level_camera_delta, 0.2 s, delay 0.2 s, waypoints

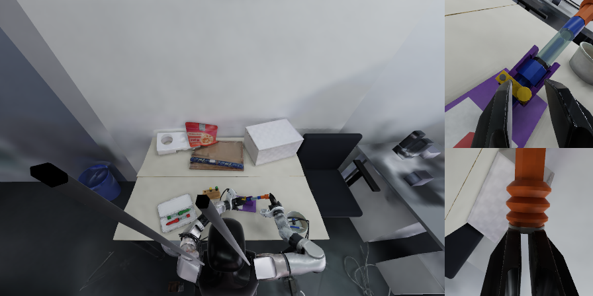R 273 867 416, -9 22 97, -58 -81 13, 3. L 129 936 421, 90 23 36, 43 -46 -78, 23. Camera 1019, 0 75 66, 100 0 0

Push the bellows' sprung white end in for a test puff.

R498500500499498501499 L500500500500501500499
